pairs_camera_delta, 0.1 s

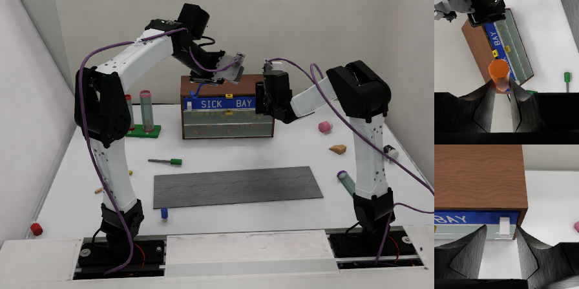R 161 -132 1433, -5 -34 94, 100 -4 4, 42. L 0 -173 1197, 62 34 71, -33 93 -15, 18. Camera 822, 0 -84 -55

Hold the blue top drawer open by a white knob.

R: position x=+2 y=-1 z=+2 rotation rx=+0.3 ry=+0.0 rz=+0.2 grip=-1 | L: position x=+0 y=+0 z=+0 rotation rx=-0.1 ry=+0.0 rz=+0.0 grip=-18
